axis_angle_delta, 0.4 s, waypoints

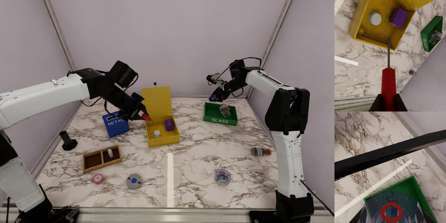R 557 -263 149, 41 47 -78, 81 -58 7, 61. L 298 83 225, 25 -55 -80, 59 -56 58, 18. Camera -163 4 643, 76 -1 -65, 0 -100 2

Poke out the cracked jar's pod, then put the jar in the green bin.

right position: 1.2 -1.3 -4.4; rotation: -0.42 0.42 -0.81 6.8; gripper: 2.0
left position: 0.0 0.0 0.0; rotation: -0.65 -0.73 -0.22 0.9; gripper: 0.0
